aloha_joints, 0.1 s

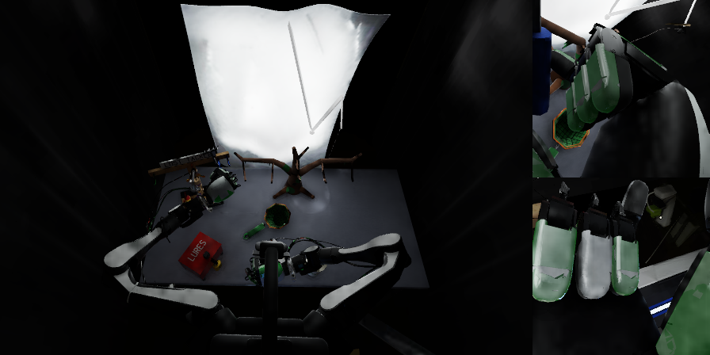R joints -43 -67 40 -74 45 -84, 208 62 125, 7 46 -89, 58 -74 -33, 50, tips 37 110 70, 42 35 76, 23 75 5, 37 73 -8, 46 76 -27. L joints 28 -37 57 37 -46 91, 517 204 288, 78 -7 -62, 21 -91 36, 19, tips 22 -94 80, 22 -48 82, 17 -74 18, 35 -74 8, 51 -73 -3. Camera -157 2 1291, 56 2 -83, 4 -100 0
[0.486, -0.653, 0.997, 0.647, -0.809, 1.592, 0.20, 0.022, -0.094, 0.080, 0.022, -0.048, 0.082, 0.017, -0.074, 0.018, 0.035, -0.074, 0.008, 0.051, -0.073, -0.003, -0.746, -1.162, 0.694, -1.287, 0.792, -1.469, 0.52, 0.037, 0.110, 0.070, 0.042, 0.035, 0.076, 0.023, 0.075, 0.005, 0.037, 0.073, -0.008, 0.046, 0.076, -0.027]

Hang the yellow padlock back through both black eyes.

[0.605, -0.710, 0.946, 0.456, -0.794, 1.903, 0.00, 0.022, -0.094, 0.080, 0.022, -0.047, 0.082, 0.017, -0.074, 0.018, 0.035, -0.074, 0.008, 0.051, -0.073, -0.003, -0.793, -1.010, 0.611, -1.179, 0.839, -1.422, 0.59, 0.037, 0.110, 0.070, 0.042, 0.035, 0.076, 0.023, 0.075, 0.005, 0.037, 0.073, -0.008, 0.046, 0.076, -0.027]
